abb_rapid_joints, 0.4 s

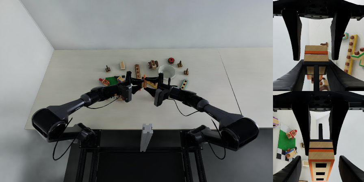R joints 29 71 -27 -59 -43 -20, 242 -31 266, 46 86 -21, 49 -5 87, 53. L joints -34 74 -33 61 -37 18, 242 3 268, 40 -88 -25, -47 4 -88, 30. Camera -170 16 934, 48 1 -88, 2 -100 0
T_ROB_R: MoveAbsJ [29.3,70.7,-26.9,-58.9,-43.1,-19.9], vmax, fine, tool0;
T_ROB_R: g_MoveTo 52.7;
T_ROB_L: MoveAbsJ [-34.4,74.3,-33.4,61.3,-37.0,18.0], vmax, fine, tool0;
T_ROB_L: g_MoveTo 30.4;

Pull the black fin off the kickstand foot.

T_ROB_R: g_MoveTo 0.0;
T_ROB_L: g_MoveTo 0.0;
